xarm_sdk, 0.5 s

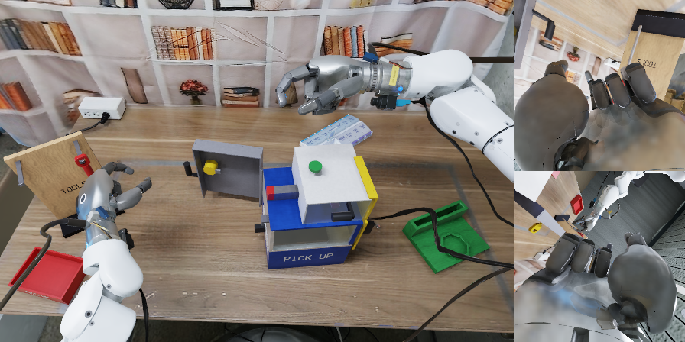R 538 5 426, -73 64 -24, -68 -70 20, 32, tips -56 -136 238, -53 -176 237, -21 -135 138, -1 -137 134, 13 -143 127. L 559 336 200, 70 -33 -63, 45 89 2, 38, tips -66 142 219, -66 189 219, -33 154 123, -15 157 118, 1 164 112. Camera 107 65 789, 63 0 -78, 0 -100 0
right.set_servo_cartesian([538.2, 4.6, 426.5, 140.4, 71.9, -82.2])
right.set_gripper_position(285)
right.move_thumb(-55.6, -135.9, 237.9)
right.move_index(-52.8, -176.3, 237.5)
right.move_middle(-20.8, -135.1, 138.1)
right.move_ring(-0.6, -136.7, 133.5)
right.move_little(13.3, -142.7, 127.1)
left.set_servo_cartesian([558.9, 336.0, 199.9, 177.9, 50.8, 151.9])
left.set_gripper_position(333)
left.move_thumb(-65.9, 141.7, 219.0)
left.move_index(-65.8, 189.5, 219.0)
left.move_middle(-32.7, 154.1, 123.5)
left.move_ring(-14.6, 157.1, 117.6)
left.move_little(1.0, 164.0, 112.5)

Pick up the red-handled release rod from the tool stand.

right.set_servo_cartesian([538.3, 4.6, 426.3, 140.4, 71.8, -82.2])
right.set_gripper_position(303)
right.move_thumb(-55.4, -136.1, 237.9)
right.move_index(-52.6, -175.7, 237.3)
left.set_servo_cartesian([530.5, 389.0, 212.3, 177.7, 60.0, 165.4])
left.set_gripper_position(348)
left.move_thumb(-65.8, 142.0, 219.0)
left.move_index(-65.7, 189.2, 218.9)
